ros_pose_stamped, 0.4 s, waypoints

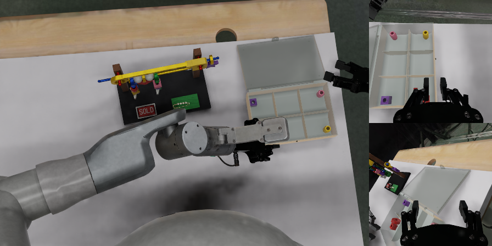R 429 -349 81, 51 79 -32, 49 -58 -65, 68. L 287 -187 93, 4 -76 -65, -100 -3 -3, 19. Camera 133 11 1190, 19 -2 -98, -8 -100 0
right_pose: {position: {x: 0.4290, y: -0.3489, z: 0.0811}, orientation: {x: -0.807, y: -0.096, z: -0.372, w: 0.448}}
right_gripper: {position: 0.0684}
left_pose: {position: {x: 0.2873, y: -0.1866, z: 0.0933}, orientation: {x: 0.649, y: -0.635, z: 0.310, w: 0.282}}
left_gripper: {position: 0.0187}

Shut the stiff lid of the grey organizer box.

right_pose: {position: {x: 0.4291, y: -0.3489, z: 0.0810}, orientation: {x: -0.807, y: -0.096, z: -0.373, w: 0.448}}
right_gripper: {position: 0.0687}
left_pose: {position: {x: 0.2849, y: -0.1922, z: 0.0941}, orientation: {x: 0.657, y: -0.622, z: 0.313, w: 0.289}}
left_gripper: {position: 0.0178}
